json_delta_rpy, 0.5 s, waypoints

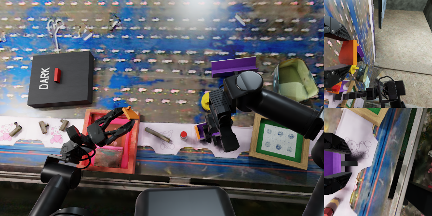R 313 -136 73, -25 -7 -97, -26 97 0, 43. L 374 201 165, 57 -82 -1, -81 -57 11, 53. Camera 153 -3 1015, 28 9 -95, 4 -100 -8

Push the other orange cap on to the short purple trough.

{"right": {"position": {"x": -9.0, "y": -2.7, "z": -46.3}, "rotation": {"roll": -0.1, "pitch": 0.4, "yaw": 0.1}, "grip": 0.40}, "left": {"position": {"x": 0.3, "y": 0.2, "z": -0.2}, "grip": 0.12}}
